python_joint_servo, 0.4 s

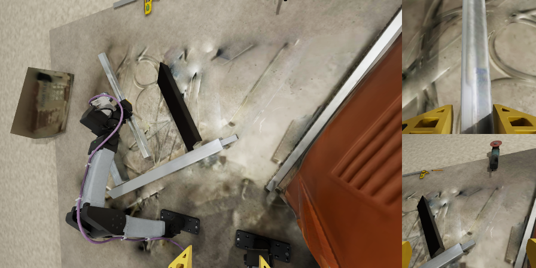R joints 16 68 111 -70 7 15, 267 -126 468, 89 12 -44, 4 -98 -18, 93. L joints 25 123 92 -11 -5 -3, 522 437 108, 64 39 -66, 50 -86 -3, 27. Camera 457 -170 696, -6 36 -93, 5 -93 -36
right.servo_j([0.277, 1.188, 1.939, -1.215, 0.126, 0.264])
right.gripper.move(0.093)
left.servo_j([0.439, 2.146, 1.610, -0.195, -0.084, -0.045])
left.gripper.move(0.027)

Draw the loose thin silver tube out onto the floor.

left.servo_j([0.438, 2.326, 1.504, 0.097, -0.038, -0.027])
left.gripper.move(0.000)
